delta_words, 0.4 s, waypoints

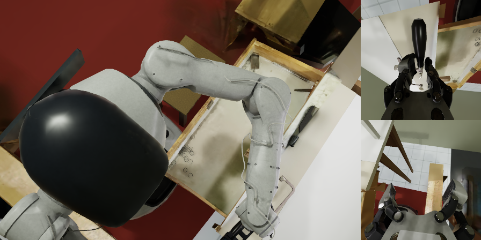R 26 1069 -361, 72 57 -40, -47 -2 -88, 120. L 225 1118 -87, 8 99 -11, -70 13 70, 21. Camera 1371, 0 98 22, 100 0 0

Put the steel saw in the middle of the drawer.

L left 10 up 5 away 143 tipnear 2 cw 8 tipright 3 close 21
